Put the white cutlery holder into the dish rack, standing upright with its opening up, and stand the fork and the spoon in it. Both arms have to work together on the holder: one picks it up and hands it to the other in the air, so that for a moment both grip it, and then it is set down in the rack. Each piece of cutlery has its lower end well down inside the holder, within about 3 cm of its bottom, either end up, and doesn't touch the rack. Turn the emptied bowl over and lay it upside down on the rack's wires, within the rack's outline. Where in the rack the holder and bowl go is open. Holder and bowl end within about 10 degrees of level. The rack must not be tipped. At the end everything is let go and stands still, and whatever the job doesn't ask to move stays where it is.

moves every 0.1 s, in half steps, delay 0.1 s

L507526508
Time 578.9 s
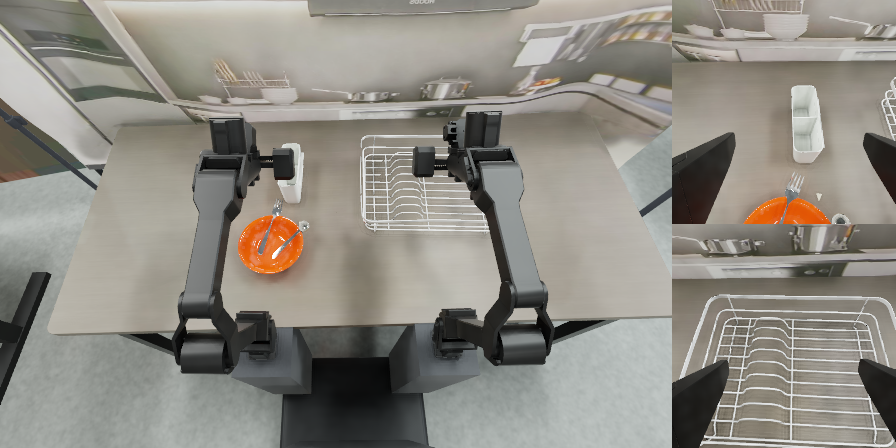C561 R556663383496568573600504502086 L449657379500565576600499501087

L513550517498500501500
L522582525494500502492
L526596532494500502492
L527606534494500500493
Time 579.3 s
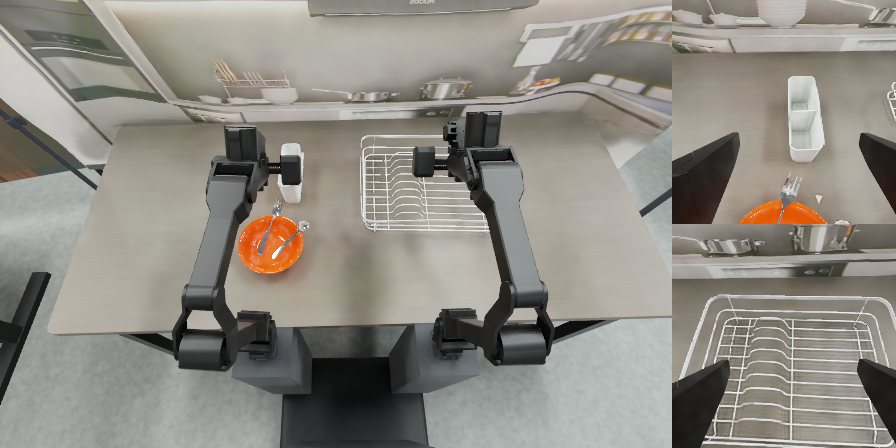C561 R556663383496568573600504502086 L452669383500566575600499500079

L527604534494500500500
L523584527494500502494
L518564519
L509530510
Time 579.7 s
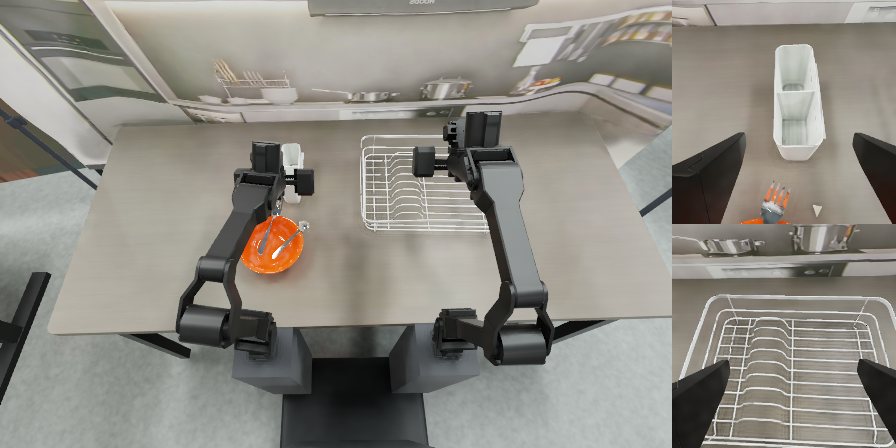C561 R556663383496568573600504502086 L457688388500570572600500500072

L502510501
hold
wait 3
L499514511
L500530521
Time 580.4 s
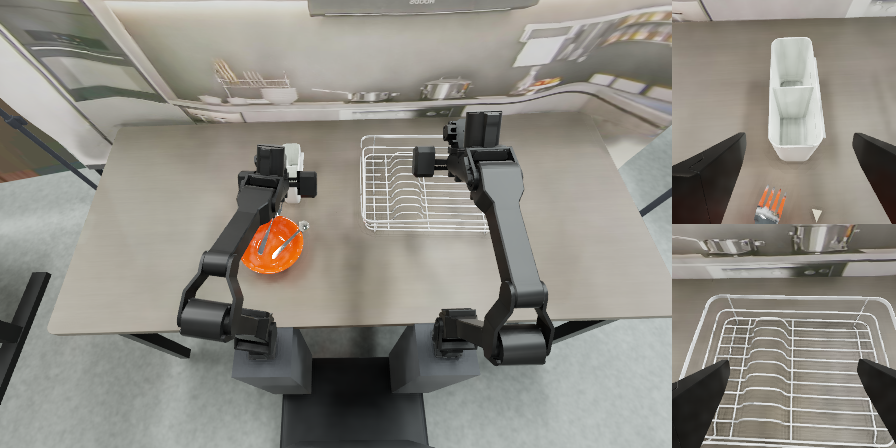C561 R556663383496568573600504502086 L458691389500570572600501500072

L501546531
L501554537
L500548534
L499540525
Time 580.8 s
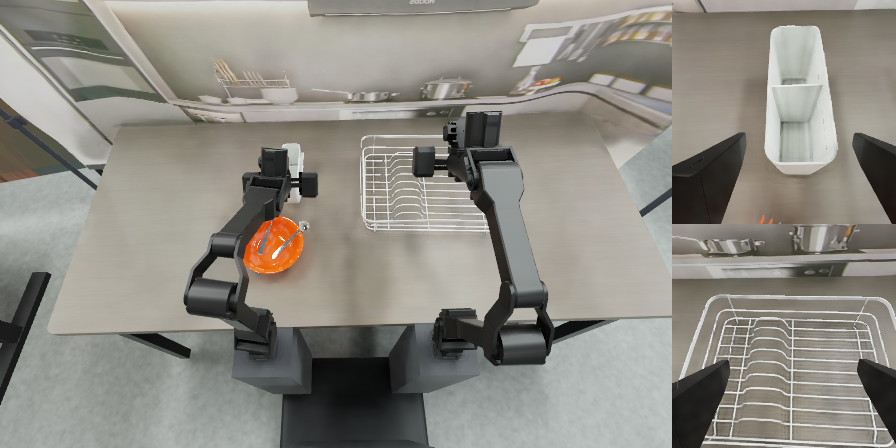C561 R556663383496568573600504502086 L457700395499570572600500501072

L501528516
L501518510
L500506506500498500494
L499502502500498500494
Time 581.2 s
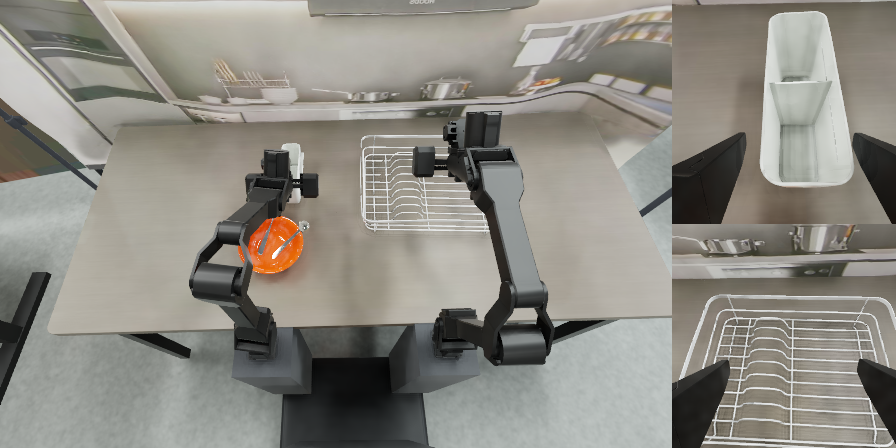C561 R556663383496568573600504502086 L457705398499570572600500501069

L500500500500500500489
L500500500500500500489
L502500499500500500489
L500500500500500500489
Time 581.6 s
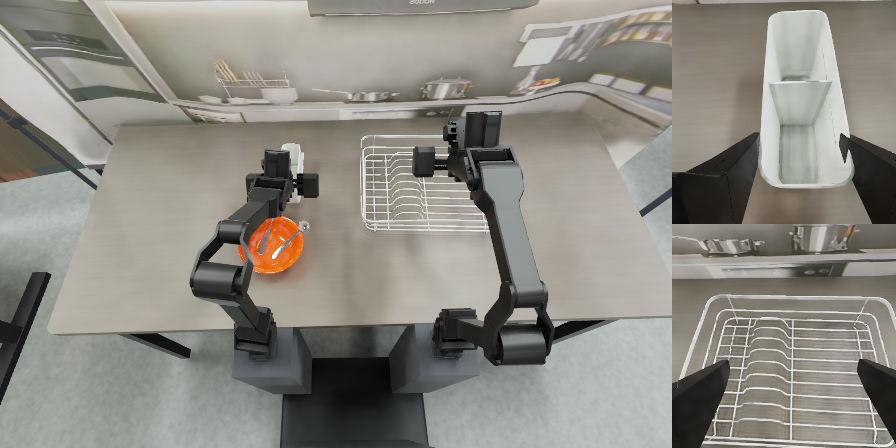C561 R556663383496568573600504502086 L457705398499570572600501501053

L500500500500500500494
L500500500500500500489
L500500500500500500489
L500500500500500500494
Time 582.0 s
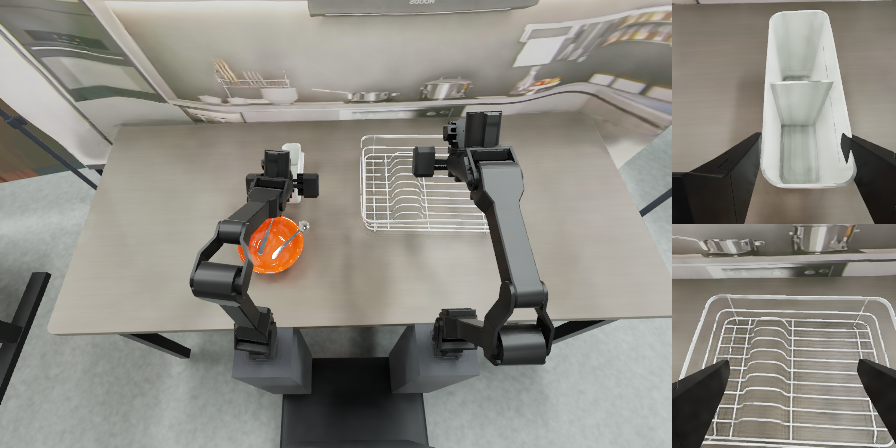C561 R556663383496568573600504502086 L457705398499570572600501501050

L500500500500500500489
L500500500500500500494
L500500500500500500494
L500500500500500500494
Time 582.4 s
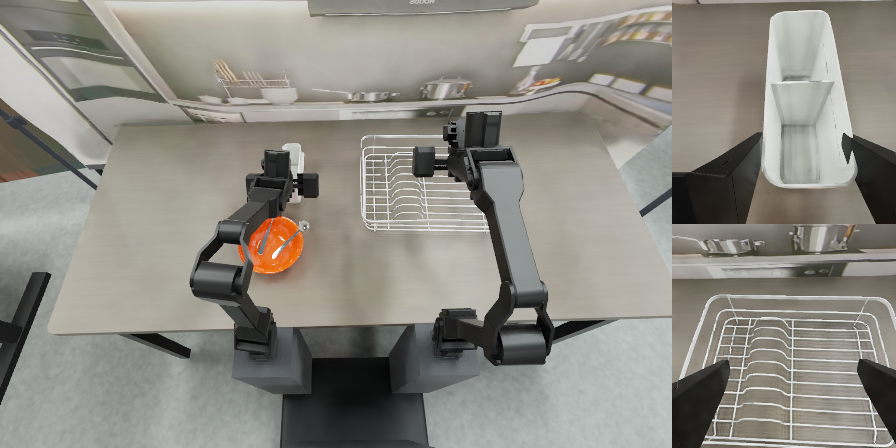C561 R556663383496568573600504502086 L457705398499570572600501501049

L500500500500500500505
hold
hold
L501468498
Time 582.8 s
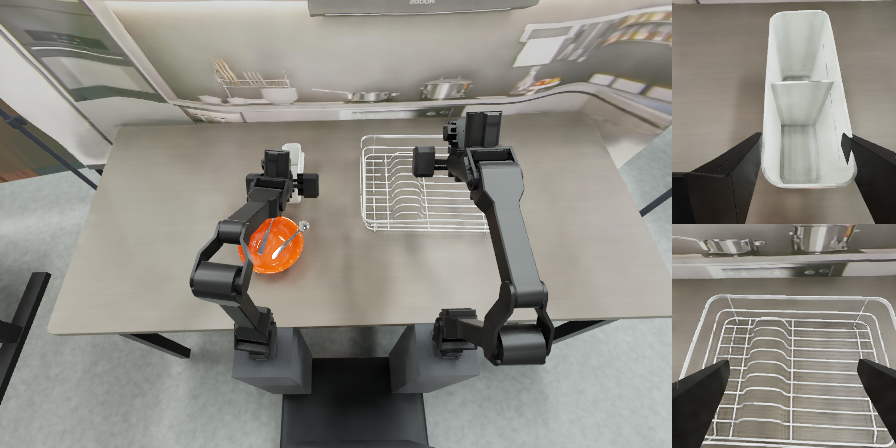C561 R556663383496568573600504502086 L457705398499570572600501501049

L500436494
L500398487
L500378485
L514372479502506501500
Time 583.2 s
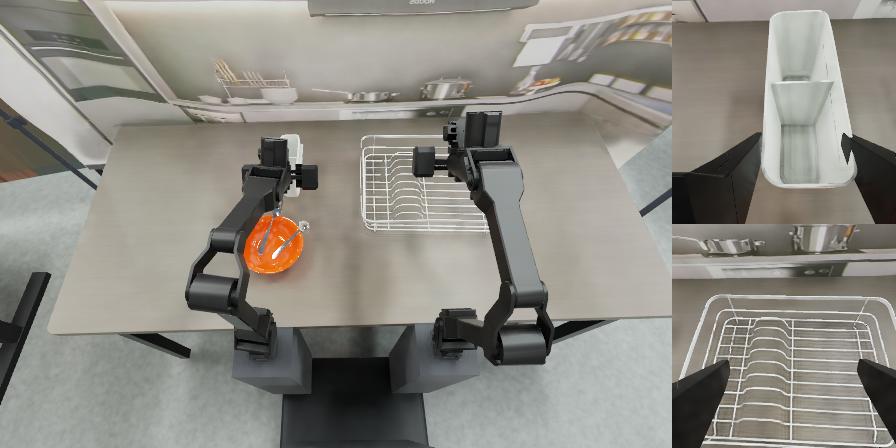C561 R556663383496568573600504502086 L457691397499570571600501501049

L527376473503510503500
L569422458507522510500
L601462448511532515500
R474500504492508507500 L619494443512540519500
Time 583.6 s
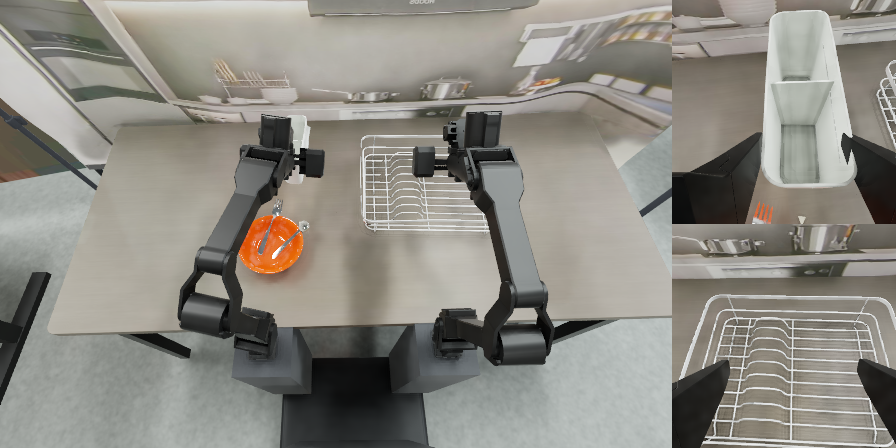C561 R556663383496568573600504502086 L467671391503568574599505491049

R446502508484518515500 L619498445513540517500
R414498512476528524500 L619502445513540517500
R398498516469534528500 L621502444513538517500
R392496516467536529500 L595500454511530515500
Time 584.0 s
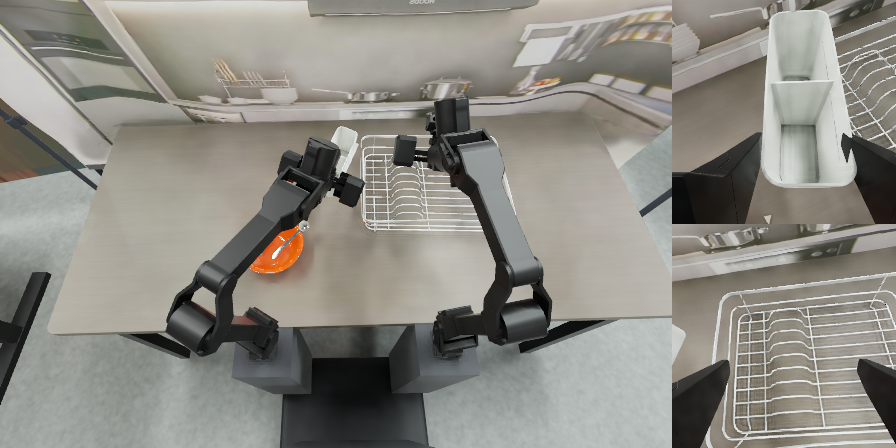C561 R544663384497576564598514488086 L491671379517562577591519464049

R396500515469536528500 L569500466508524512500
R404498515473532527500 L533500484504512505500
R412498514474528525500 L511500495
R436498509480520517500
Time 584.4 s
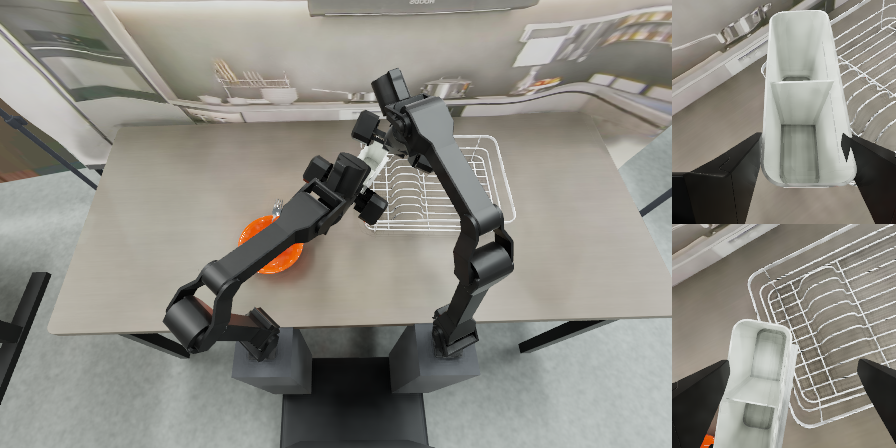C561 R524663387495588548588526461086 L504671373524560576584527452050

R455500503487516512500
R478500503494508506500
R492500502
hold
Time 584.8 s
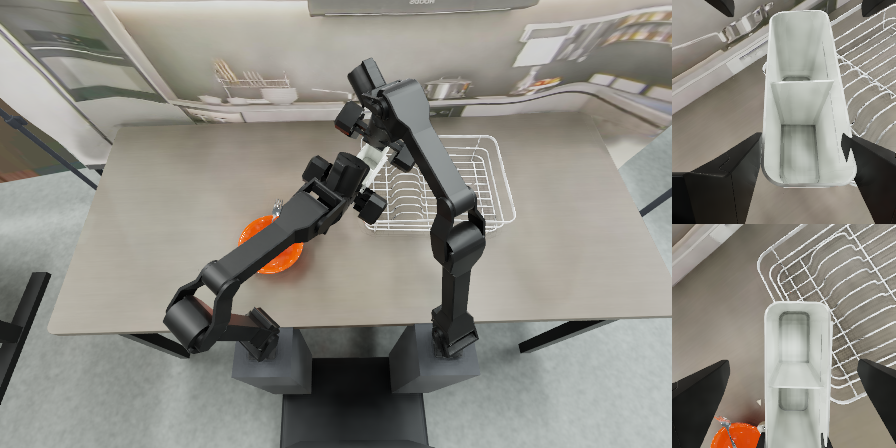C561 R515664388493591541582528451086 L503671373524560577584527453050

hold
hold
R499516504
R501532510
R501542516500502500494
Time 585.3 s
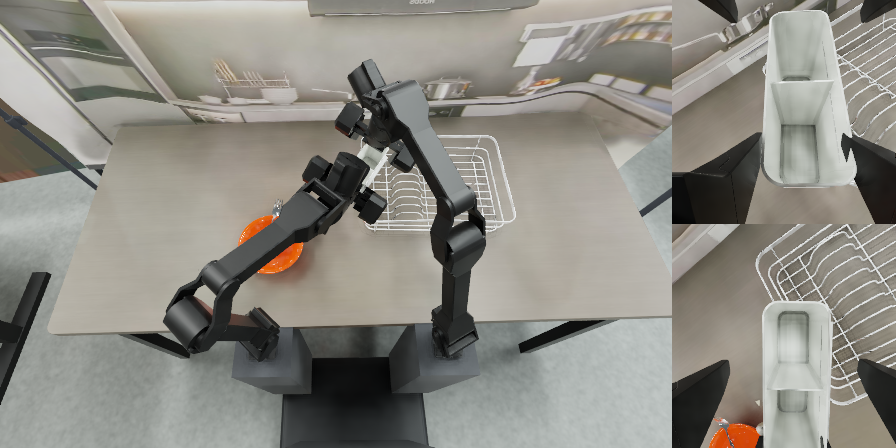C561 R516666389493591540583528451086 L503671373524560577584527453050

R499540517500502500494
R498530513500500500492
R499520511
R499508504500500500489
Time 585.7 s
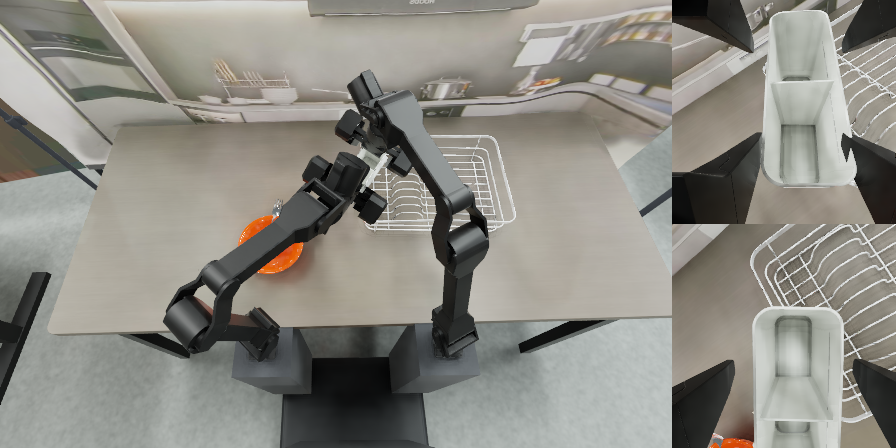C561 R515673391494591540582528450076 L503671373524560577584527453050

R501502502500500500489
R498500501500500500489
R500500500500500500489
R498498501500500500489
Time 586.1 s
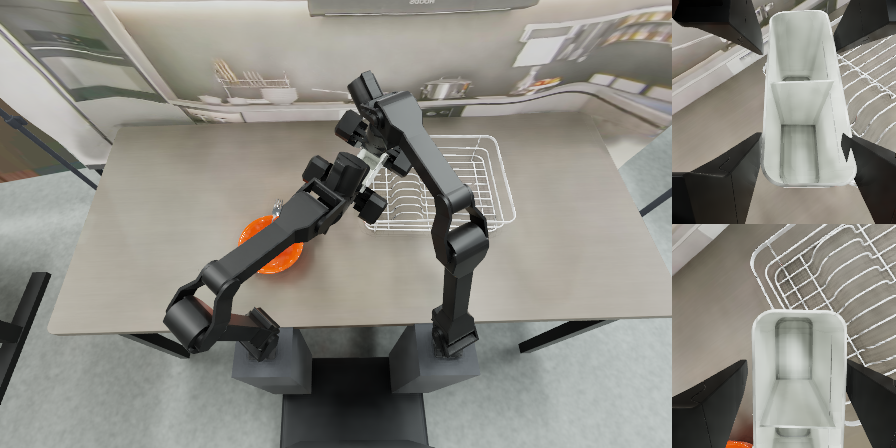C561 R515674392494591540582528450057 L503671373524560577584527453050

R500498500500500500489
R500500500500500500494
R500500500500500500494
R499502498500500500489
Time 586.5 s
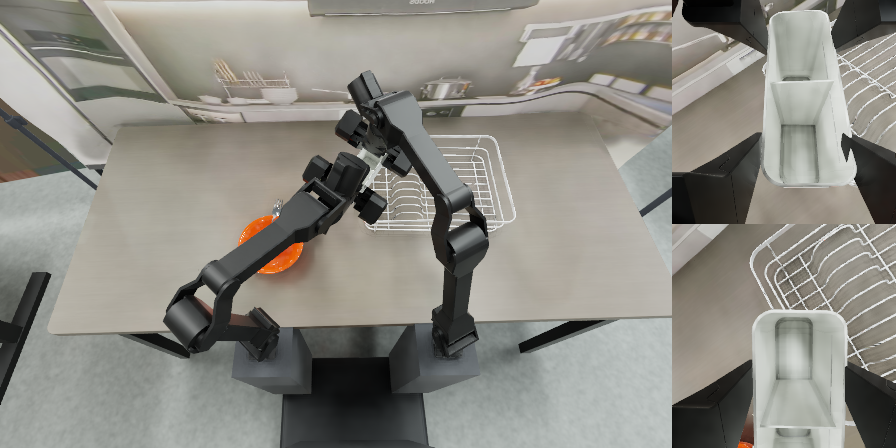C561 R515674392494591540582528450050 L503671373524560577584527453050

R500498500501500502494
R500500500500500500494
R500500500500500500494
R500498500500500500505
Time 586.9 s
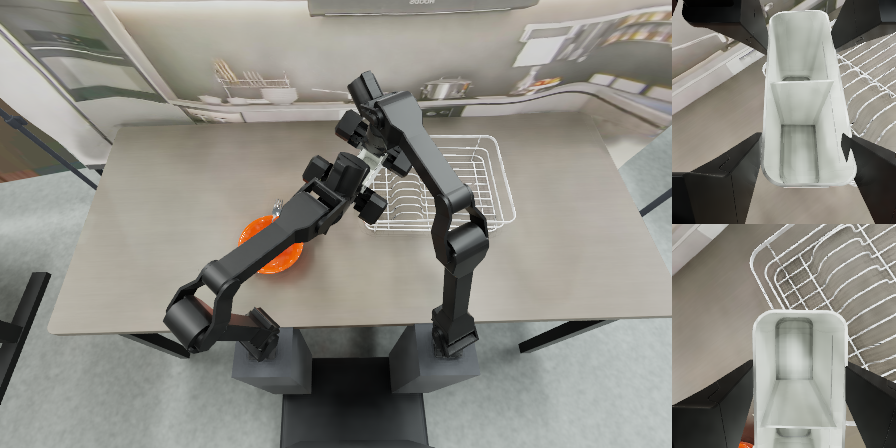C561 R515674392494591540582528450050 L503671373524560577584527453050

L500502500500500500523
L500502500500500500523
L500502500500500500514
hold
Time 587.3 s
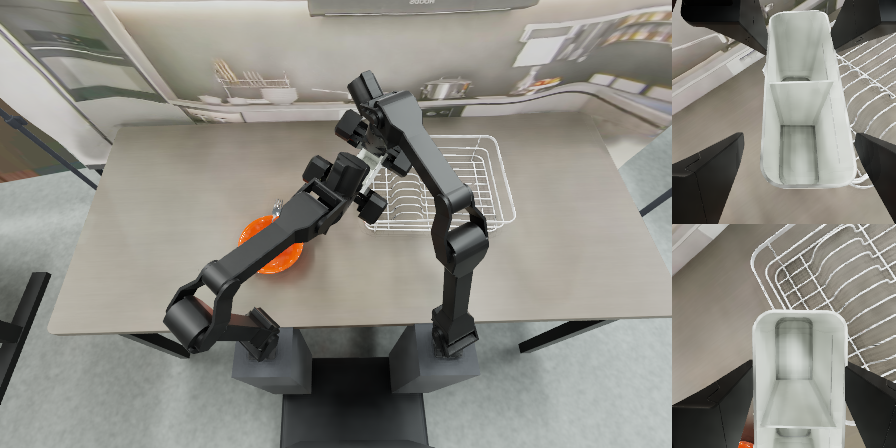C561 R515674392493591540582528450050 L503671373524560577584527453074

hold
hold
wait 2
L492486481
L486474462
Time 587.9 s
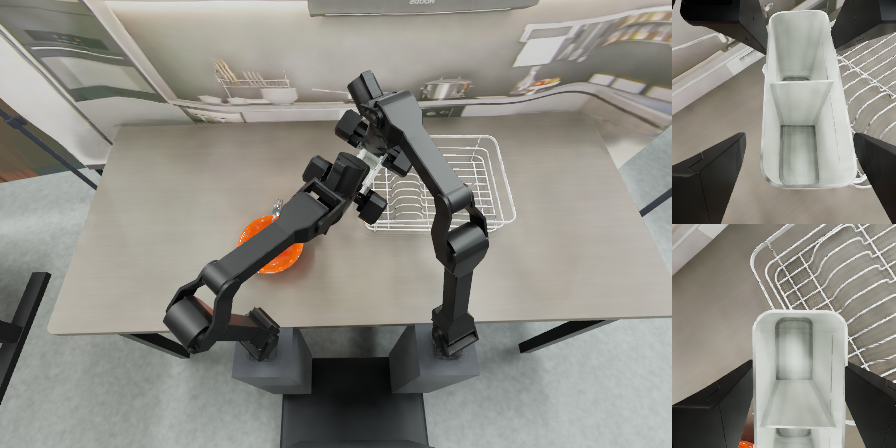C561 R515674392493591540582528450050 L503671373524560577584527453072

R511506509497478490500 L450466473500488500500
R522512516495458483500 L417466494500474500500
R535522527490434474500 L392478522498464501500
R538528530486420467500 L386490539498462501500
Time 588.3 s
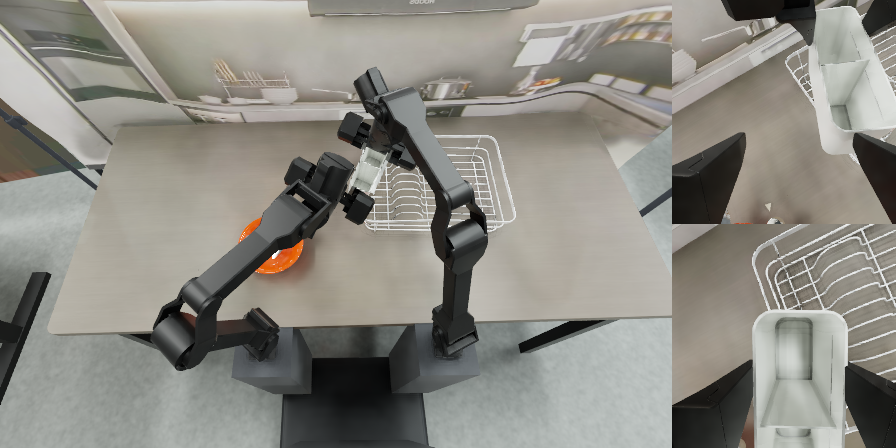C561 R518675394493593536592520466050 L491665370515560579589527462072

R525548526486444475500 L386518545484466509500
R509566516489474485500 L390538544471472515500
R497576509491496492500 L410562536453486516494
R497576509492498494500 L427582527440494514494
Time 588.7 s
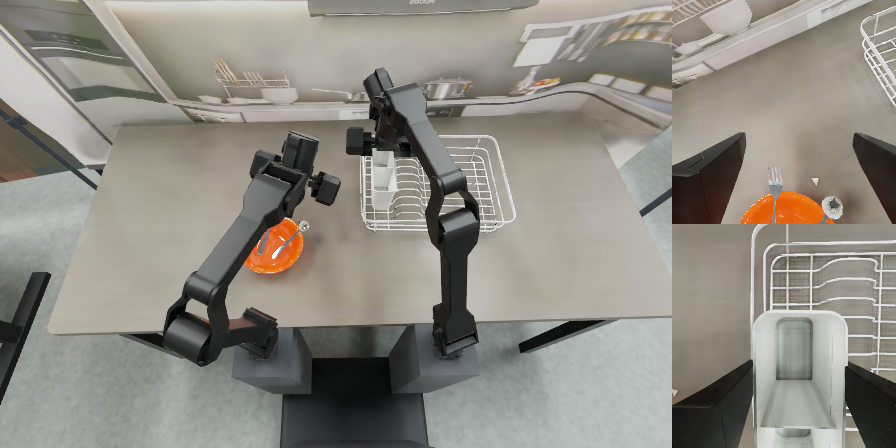C561 R522686398496597525600505497050 L469669378493570571593530479070

R496568507494500494500 L443586513433502508489
R497564505494500495500 L453586504432504504492
R499548502 L457578496434504495489
R498536501 L457574490436502490500
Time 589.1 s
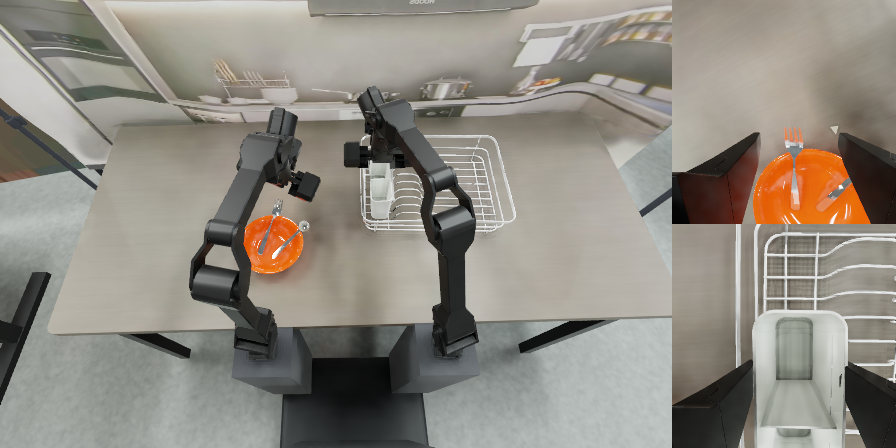C561 R522699399499598522600501498050 L458686381490594532592521467053

R501524502 L464556486450502488493
R500516500 L477540486463500488500
R500508500 L490518495481500493500
L498504499493500498500
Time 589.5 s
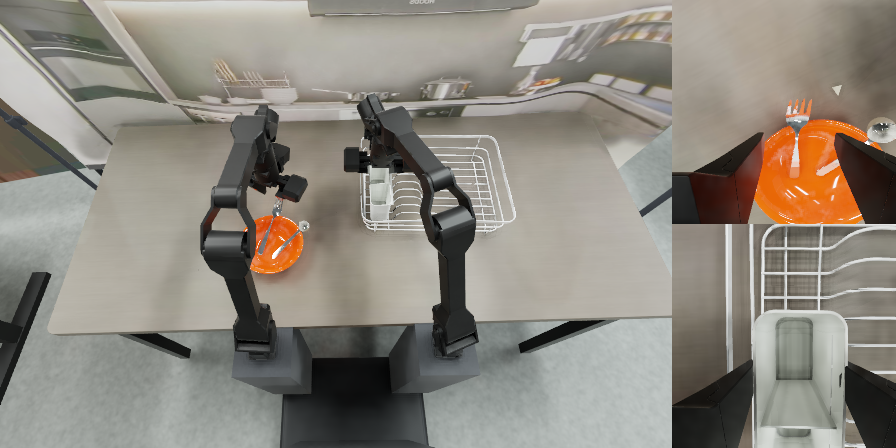C561 R522703400499598522600501498050 L451697379497600500593503463047

hold
hold
hold
hold
R501502498499500498524 L500518500
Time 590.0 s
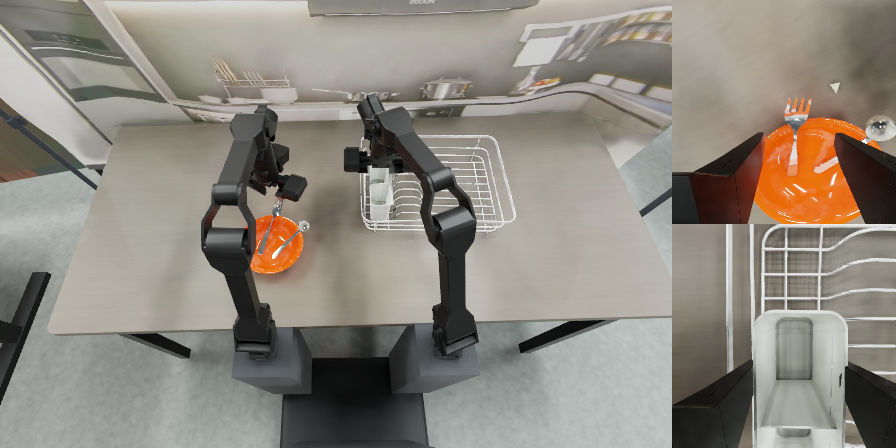C561 R522703400499598522600502498050 L452697379498600499593502463047

R501502498499500498524 L501534502
R500500500500500500515 L501550502
L501556502
L500550500498502501500
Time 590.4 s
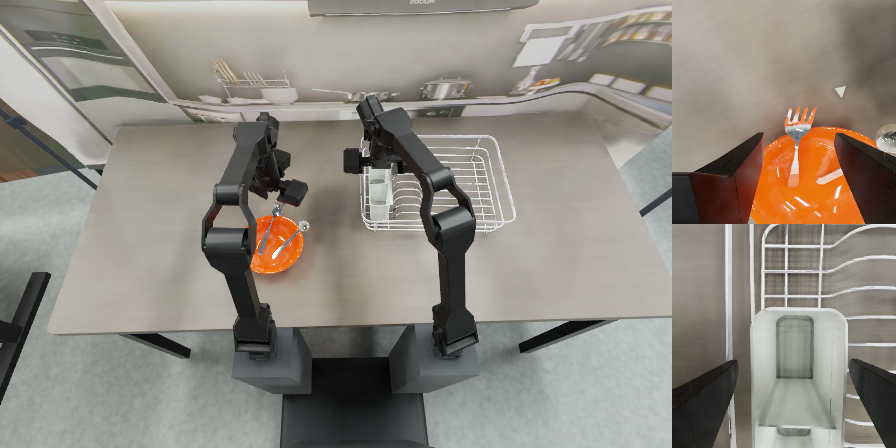C561 R522704399499598521600501498074 L452704379498600499593502463047

L502540499
R500476500500500500504 L502526499
R500452500 L500518500
R511420497503500503510 L500508500500500500494
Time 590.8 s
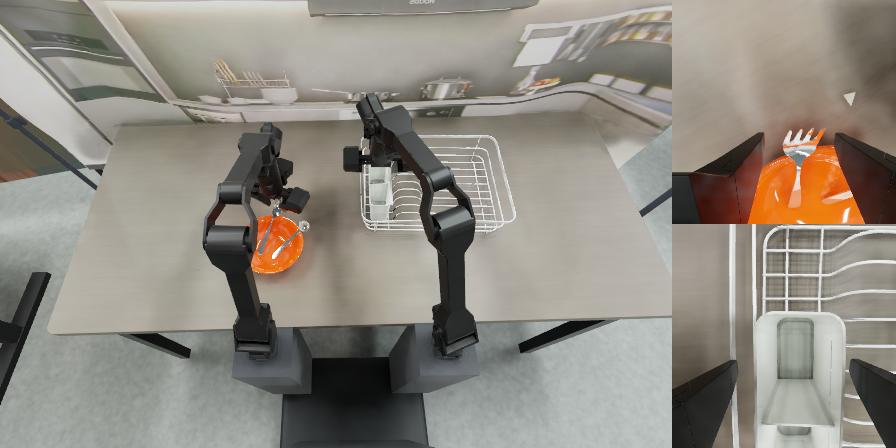C561 R521701400499598522600501498076 L452711379498600499592501462047

R523404493506500505507 L500504500500500500494
R554404486513500509500 L500502500500500500489
R576412475521500513500 L499502498500500500489
R590426460525500513500 L500500500500500500489
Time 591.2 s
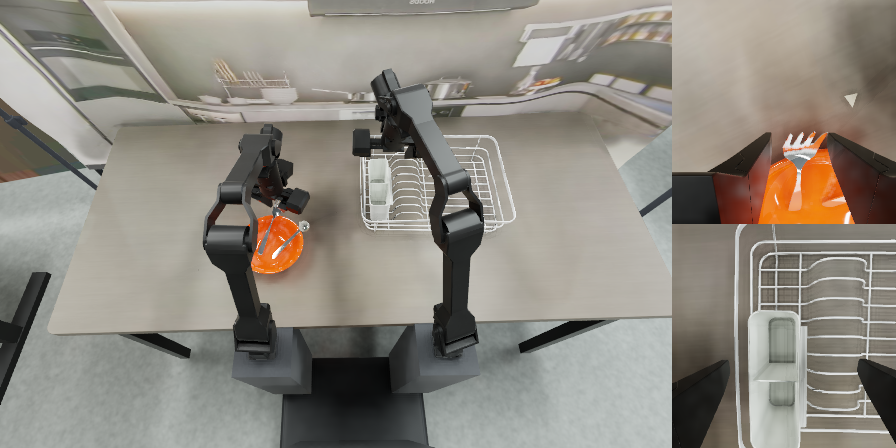C561 R529683398495596527600506497086 L452712379498600499592501462031

R591432449528500510500 L500500500500500500489
R590442437531498507500 L500498500500500500489
R587448430535498506500 L499502498500500500489
R581462415538498501500 L500500500500500500489
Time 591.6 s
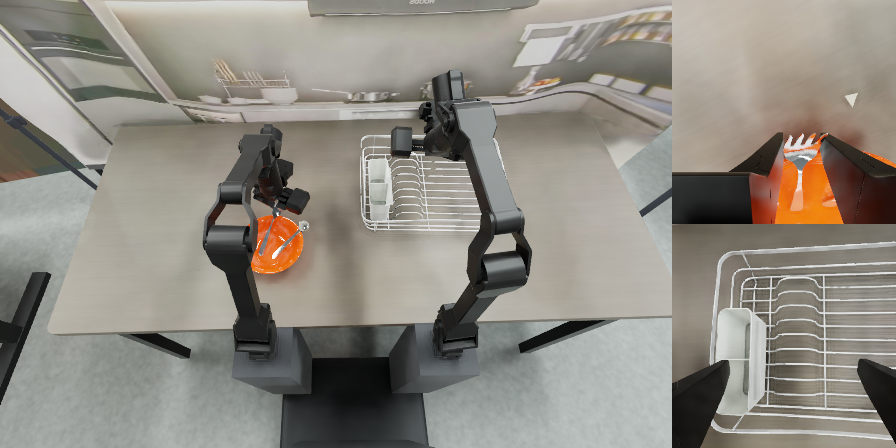C561 R547669388488588546599513500086 L452712379498600499592501462021

R576470406541498498500 L500500500500500500494
R566488401543500491500 L500500500500500500490
R559500398546500486500 L500500500500500500494
R540510419539500484500 L500500500500500500494
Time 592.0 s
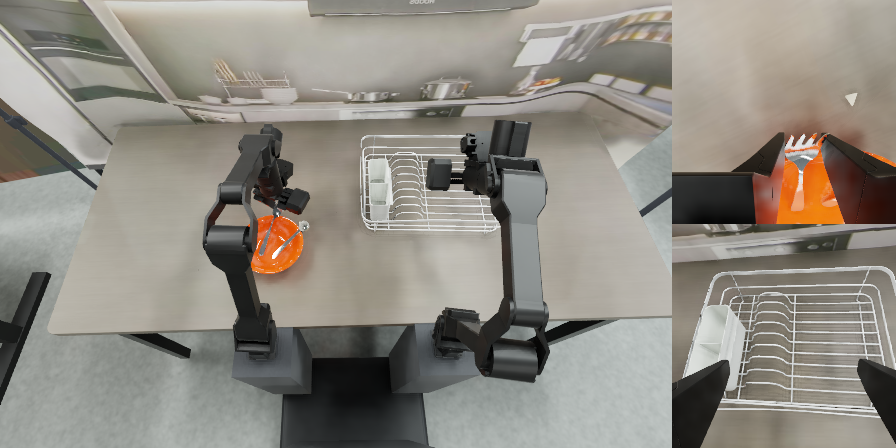C561 R562663369490571570599510503086 L452712379498600499592501462020

R526516440529500485500 L500500500500500500494
R508510470514500492500 L500500500500500500504
R503504491
hold
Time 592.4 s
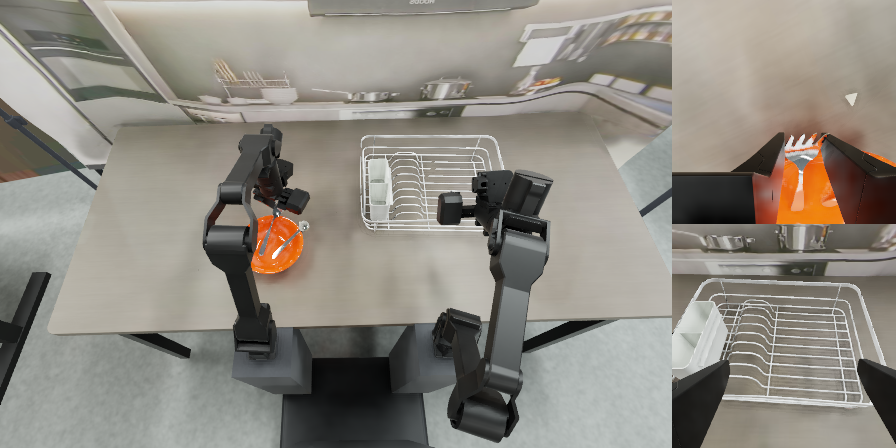C561 R567665359495559581600502505086 L452712379498600499592501462020

hold
hold
hold
L500474500
L499448498
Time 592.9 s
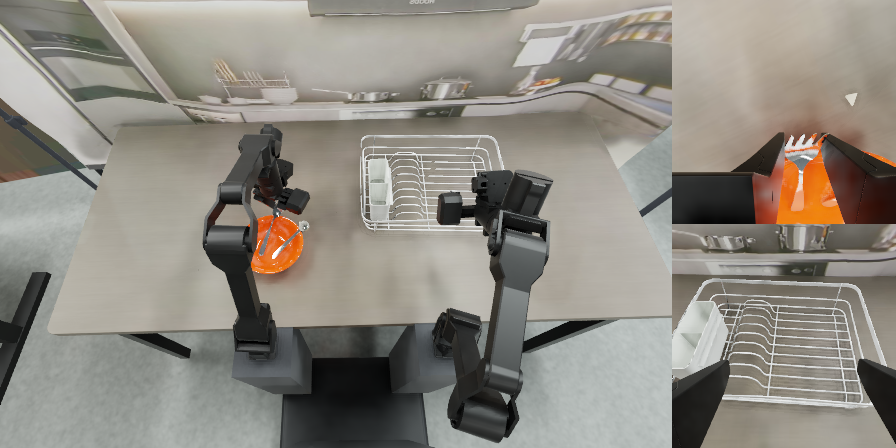C561 R567665359495559581600502505086 L452711379498600499592502462020

L505416511508500500500
L510400520513498500500
L535414560538496501500
L555436592556494500500
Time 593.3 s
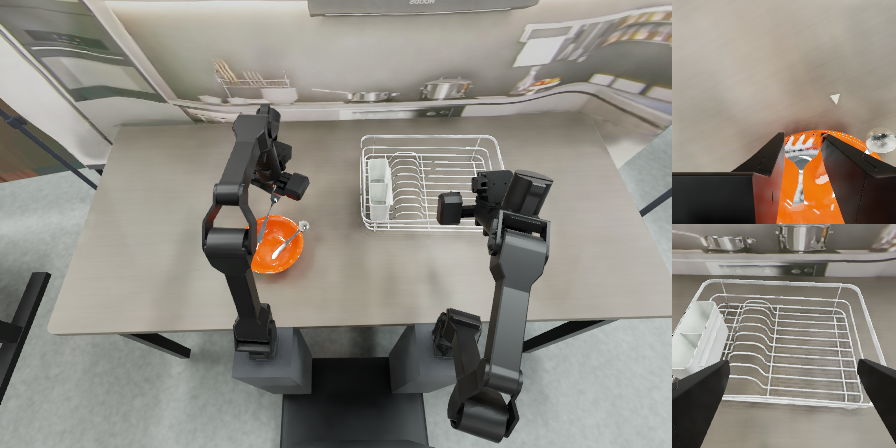C561 R567665359495559581600502505086 L454695382498600506592504462020

L572446606565494493500
L577440602565494488500
L580426584562492483500
L583416575561494479500
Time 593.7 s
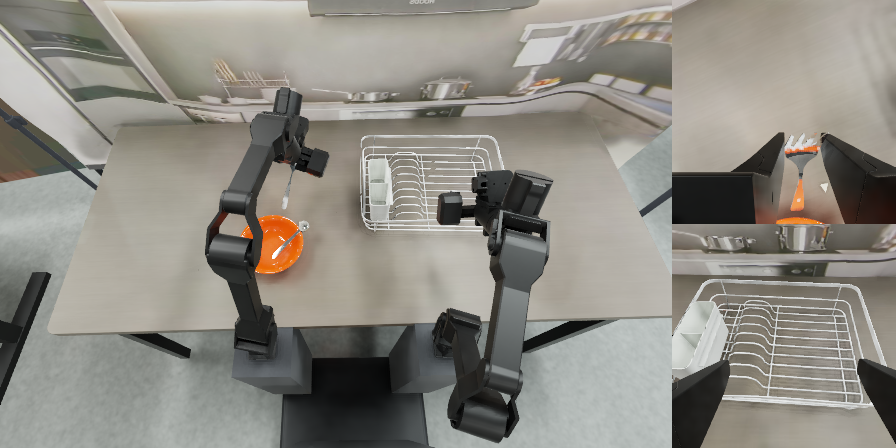C561 R567665359495559581600502505086 L468684402501588547594515471020

L587406559559496476500
L585402547556496472500
L591408523550500470500
L595416504543506470500
